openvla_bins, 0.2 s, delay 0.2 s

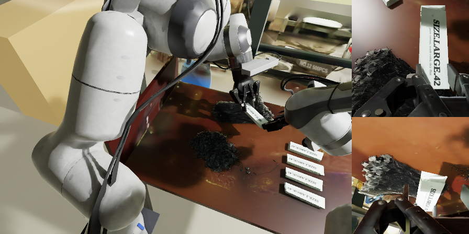R 346 20 792, -28 19 94, -86 38 -33, 73. L 289 -40 875, 27 91 33, -86 37 -34, 38. Camera 731, -1 -66 -75

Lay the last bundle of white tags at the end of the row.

126 128 132 129 129 129 209 128 128 128 128 128 128 1
